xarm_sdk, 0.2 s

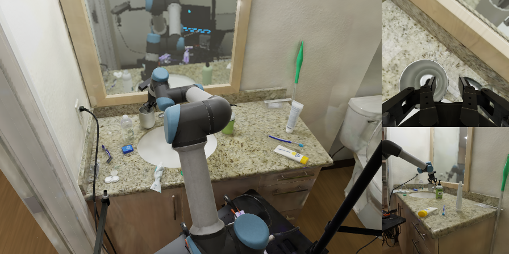R 831 -199 108, 44 -4 -90, 13 -99 11, 40. Camera -204 453 995, 56 -51 -65, -67 -74 0
arm.set_servo_cartesian([831.1, -198.7, 107.9, 173.1, -25.2, 10.7])
arm.set_gripper_position(401)

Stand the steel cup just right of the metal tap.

arm.set_servo_cartesian([831.8, -198.2, 98.5, 173.2, -24.9, 10.6])
arm.set_gripper_position(403)
